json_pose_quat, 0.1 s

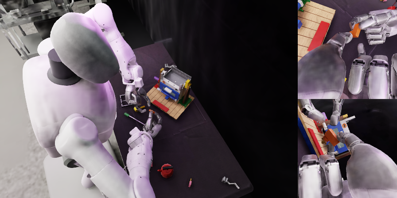R 358 -53 114, 30 94 15, -53 4 85, 15, tips -47 -82 193, -45 -105 194, -27 -77 96, -7 -80 91, 11 -88 81. L 337 -14 116, 43 -86 -28, -85 -28 -44, 22, tips -47 79 192, -46 109 192, -27 77 97, -6 80 92, 12 87 83. Camera 120 -559 1063, 22 52 -83, 92 -40 -1
{"right": {"position": [0.358, -0.053, 0.114], "rotation": [0.314, -0.077, 0.648, 0.689], "gripper": 0.015, "thumb": [-0.047, -0.082, 0.193], "index": [-0.045, -0.105, 0.194], "middle": [-0.027, -0.077, 0.096], "ring": [-0.007, -0.080, 0.091], "little": [0.011, -0.088, 0.081]}, "left": {"position": [0.337, -0.014, 0.116], "rotation": [0.182, 0.563, -0.569, 0.570], "gripper": 0.022, "thumb": [-0.047, 0.079, 0.192], "index": [-0.046, 0.109, 0.192], "middle": [-0.027, 0.077, 0.097], "ring": [-0.006, 0.080, 0.092], "little": [0.012, 0.087, 0.083]}}

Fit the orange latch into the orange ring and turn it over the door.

{"right": {"rotation": [0.314, -0.077, 0.649, 0.689], "gripper": 0.000, "middle": [-0.027, -0.077, 0.097]}, "left": {"position": [0.340, -0.019, 0.114], "rotation": [0.182, 0.564, -0.567, 0.572], "gripper": 0.025}}
